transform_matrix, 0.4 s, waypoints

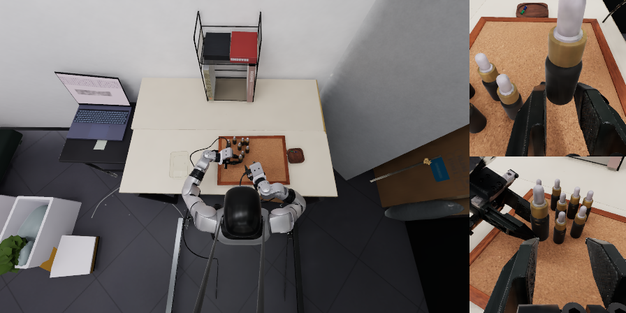R 268 -38 151, 83 38 -41, 43 -90 3, 40. L 313 15 97, 3 -92 -38, -100 -4 2, 21. Camera -28 23 1045, 36 2 -93, 1 -100 -1
right matrix: 0.354 0.430 0.830 0.268 0.204 -0.902 0.381 -0.038 0.913 0.034 -0.407 0.151; gripper: 0.040
left matrix: 0.033 -0.999 0.033 0.313 -0.378 -0.043 -0.925 0.015 0.925 0.018 -0.379 0.097; gripper: 0.021

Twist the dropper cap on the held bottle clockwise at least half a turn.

right matrix: 0.282 0.622 0.731 0.288 0.265 -0.782 0.564 -0.095 0.922 0.035 -0.385 0.168; gripper: 0.065
left matrix: 0.168 -0.927 0.336 0.342 -0.358 -0.375 -0.855 0.057 0.919 0.023 -0.395 0.077; gripper: 0.000
